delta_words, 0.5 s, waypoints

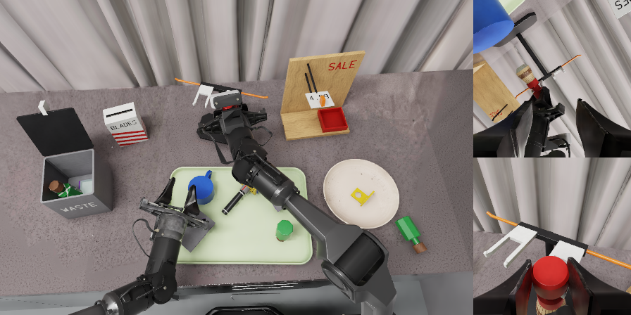R -37 662 487, -23 36 91, 97 -1 25, 33. L -138 696 286, 15 7 99, -81 -57 16, 44. Camera 848, -2 89 46, 100 2 0

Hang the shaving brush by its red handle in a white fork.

R up 4 ccw 1 tipleft 1 close 11 L right 0 tipleft 1 open 1
